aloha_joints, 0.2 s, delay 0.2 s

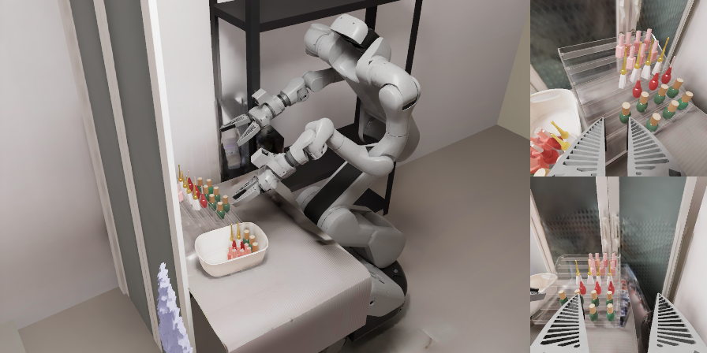R joints -127 4 7 -164 6 -17 5, 344 -264 223, 94 -2 -35, -3 -100 -2, 119. L joints 61 -4 29 -139 57 79 -52, 477 -7 133, 65 -39 -66, -52 -85 -1, 36. Camera 1243 1311 1272, -46 -69 -56, -83 56 0
[1.059, -0.071, 0.507, -2.433, 0.988, 1.372, -0.915, 0.30, -2.222, 0.073, 0.128, -2.858, 0.101, -0.294, 0.084, 0.99]

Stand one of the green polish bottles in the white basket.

[1.004, -0.140, 0.521, -2.348, 1.104, 1.357, -1.029, 0.29, -2.222, 0.073, 0.128, -2.858, 0.101, -0.294, 0.084, 0.99]
